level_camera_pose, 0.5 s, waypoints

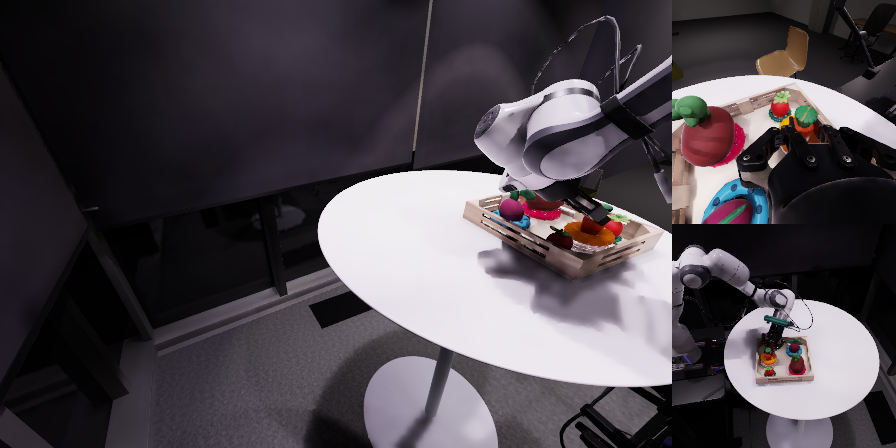R 564 292 526, 82 57 -8, -9 -1 -100, 36. Camera 378, -1 49 87, 100 3 0
R641573381582557492491499400036

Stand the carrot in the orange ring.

R641574381582557492491499400000
